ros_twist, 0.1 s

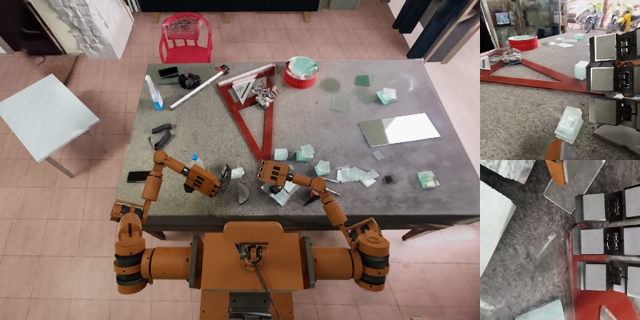R 497 -128 19, 13 -28 -95, -95 -31 -3, 26, tips -134 -57 127, -124 -87 124, -102 -114 123, -80 -139 110. L 473 175 162, 85 -15 -51, 5 -93 36, 44, tips -133 60 129, -139 111 126, -114 137 127, -89 161 115. Camera -110 28 1374, 49 1 -87, 0 -100 -1

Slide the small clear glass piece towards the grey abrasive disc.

right_twist: {linear: {x: -0.001, y: -0.002, z: -0.008}, angular: {x: 0.00, y: 0.00, z: 0.00}}
right_gripper: {position: 0.025}
right_thumb: {thumb_x: 0.000, thumb_y: 0.000, thumb_z: 0.000}
right_index: {index_x: 0.000, index_y: 0.000, index_z: 0.000}
right_middle: {middle_x: 0.000, middle_y: 0.000, middle_z: 0.000}
right_ring: {ring_x: 0.000, ring_y: 0.000, ring_z: 0.000}
left_twist: {linear: {x: 0.000, y: 0.000, z: 0.000}, angular: {x: 0.00, y: 0.00, z: 0.00}}
left_gripper: {position: 0.043}
left_thumb: {thumb_x: 0.000, thumb_y: 0.000, thumb_z: 0.000}
left_index: {index_x: 0.000, index_y: 0.000, index_z: 0.000}
left_middle: {middle_x: 0.000, middle_y: 0.000, middle_z: 0.000}
left_ring: {ring_x: 0.000, ring_y: 0.000, ring_z: 0.000}
